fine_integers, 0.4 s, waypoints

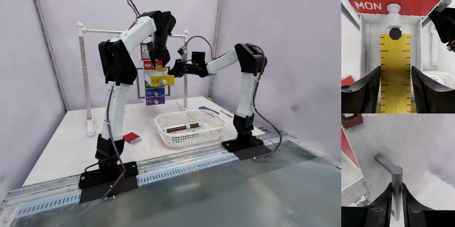R 447 -80 286, 72 70 1, 70 -72 0, 12. L 328 19 352, 79 -8 -60, -1 -99 12, 43. Camera -499 243 456, 86 -30 -40, -33 -94 0
44748,-7955,28638,-17584,-7161,-17799,1189,32842,1906,35230,27141,598,13409,4337

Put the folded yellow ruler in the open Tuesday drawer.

44736,-7947,28639,-17582,-7154,-17789,0,34620,1928,31580,27379,493,13006,0
